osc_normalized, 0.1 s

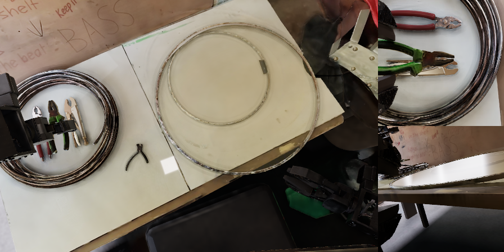R 149 -246 22, 75 60 -28, -34 -2 -94, 46. L 487 335 93, 26 -1 -97, -1 -100 0, 54. Camera 212 40 764, 23 -8 -97, -35 -94 -1

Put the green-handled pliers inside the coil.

[0.000, 0.000, 0.000, 0.000, 0.000, 0.000, -0.11, 0.046, 0.060, -0.089, 0.009, -0.005, 0.008, 0.69]
